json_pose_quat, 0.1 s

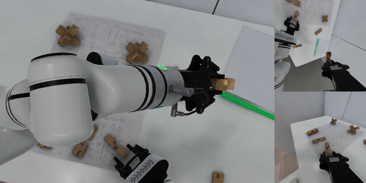R 258 42 21, 36 63 -69, 87 -50 0, 39. L 375 -96 371, 41 -57 -71, 90 12 42, 19. Camera 157 -17 949, 28 7 -96, 26 -97 0
{"right": {"position": [0.258, 0.042, 0.021], "rotation": [0.198, -0.796, -0.460, -0.340], "gripper": 0.039}, "left": {"position": [0.375, -0.096, 0.371], "rotation": [0.375, 0.659, 0.649, -0.058], "gripper": 0.019}}

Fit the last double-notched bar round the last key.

{"right": {"position": [0.259, 0.043, 0.020], "rotation": [0.197, -0.794, -0.462, -0.342], "gripper": 0.035}, "left": {"gripper": 0.000}}
